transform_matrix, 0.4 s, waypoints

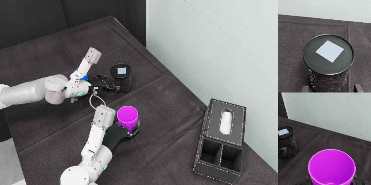R 493 -113 160, 81 53 -25, 54 -84 0, 57. L 550 137 70, 84 20 -50, 24 -97 1, 72. Camera 311 -484 773, 33 56 -76, 86 -51 0
right matrix: 0.208 0.544 0.813 0.493 0.132 -0.839 0.527 -0.113 0.969 -0.002 -0.246 0.160; gripper: 0.057
left matrix: 0.483 0.236 0.843 0.550 0.122 -0.972 0.202 0.137 0.867 0.005 -0.499 0.070; gripper: 0.072

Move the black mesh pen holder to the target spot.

right matrix: 0.207 0.544 0.813 0.493 0.131 -0.839 0.527 -0.113 0.969 -0.002 -0.245 0.161; gripper: 0.040
left matrix: 0.481 0.239 0.844 0.579 0.116 -0.971 0.209 0.148 0.869 -0.003 -0.495 0.053
